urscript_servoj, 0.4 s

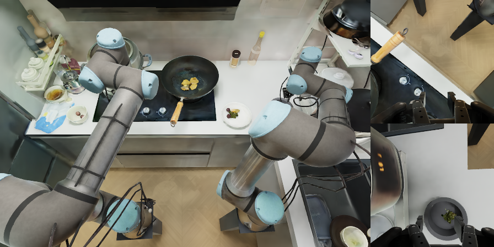R joints 54 -78 101 -120 -101 -32, 521 -553 191, 0 -22 -98, 8 97 -22, 55. L joints 69 -99 96 -89 -88 -58, 458 252 352, 5 2 -100, -60 80 -2, 41. Camera -97 48 1067, 50 -2 -87, -5 -100 0
servoj([0.9424, -1.3623, 1.7546, -2.0927, -1.7558, -0.5609]) # right
rq_move(94) # right
servoj([1.1998, -1.7267, 1.6714, -1.5593, -1.5390, -1.0100]) # left
rq_move(135) # left

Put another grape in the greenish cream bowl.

rq_move(92) # right
servoj([0.9857, -1.7105, 1.4897, -1.3583, -1.5620, -1.3717]) # left
rq_move(136) # left
